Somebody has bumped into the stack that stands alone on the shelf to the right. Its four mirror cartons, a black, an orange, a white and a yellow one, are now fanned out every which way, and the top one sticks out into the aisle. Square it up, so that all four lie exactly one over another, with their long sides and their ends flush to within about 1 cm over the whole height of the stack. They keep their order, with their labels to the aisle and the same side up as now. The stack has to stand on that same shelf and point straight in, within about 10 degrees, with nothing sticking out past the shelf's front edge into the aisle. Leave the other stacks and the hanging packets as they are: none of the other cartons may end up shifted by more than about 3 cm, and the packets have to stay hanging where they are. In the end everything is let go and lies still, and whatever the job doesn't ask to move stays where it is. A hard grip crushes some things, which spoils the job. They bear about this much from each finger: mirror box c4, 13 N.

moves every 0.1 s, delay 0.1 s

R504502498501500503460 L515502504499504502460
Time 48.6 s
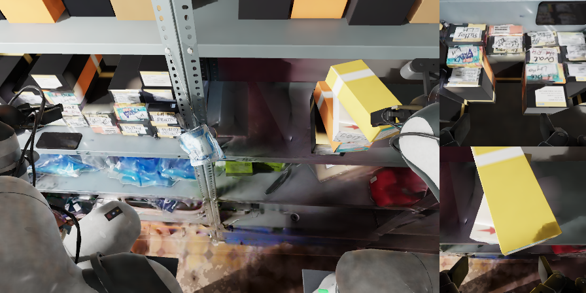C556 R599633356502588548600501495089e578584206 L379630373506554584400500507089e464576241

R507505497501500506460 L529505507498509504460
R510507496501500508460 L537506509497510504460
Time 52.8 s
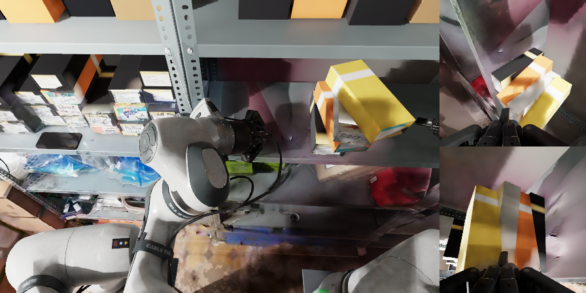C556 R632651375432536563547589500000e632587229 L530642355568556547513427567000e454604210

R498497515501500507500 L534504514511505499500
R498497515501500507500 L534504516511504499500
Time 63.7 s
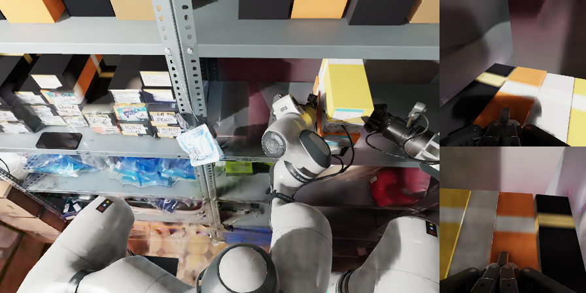C556 R605673408432506573510599501000e660625252 L576674410554541573512410542000e504627260

R497502500 L503500499
R499500501 L500500500
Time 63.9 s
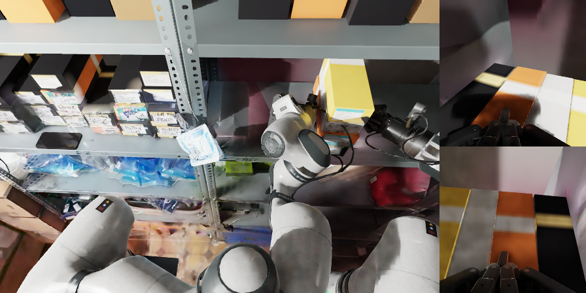C556 R605674408432506573510599501000e660625253 L576675410555541573512410542000e504627260

R501500501 L497501501
R503500501 L495501502
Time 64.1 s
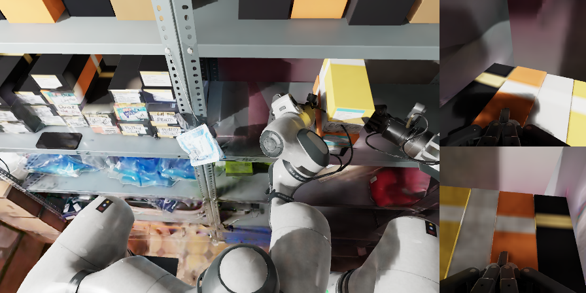C556 R605673408432505573510599502000e660625253 L576675410555541572512410542000e504627260

R504501501 L495501502
R503501501 L498500500
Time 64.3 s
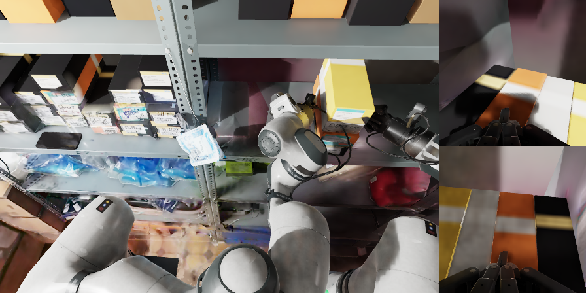C556 R606673408432505573510600502000e660625253 L574675411555541573512410542000e505628260

hold
hold
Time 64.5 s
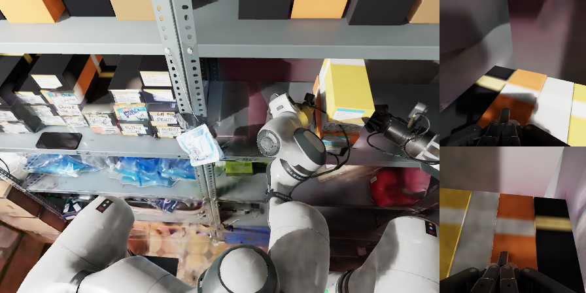C556 R606674408432505573510600502000e660625253 L575675411556541572512410542000e505628260

hold
hold
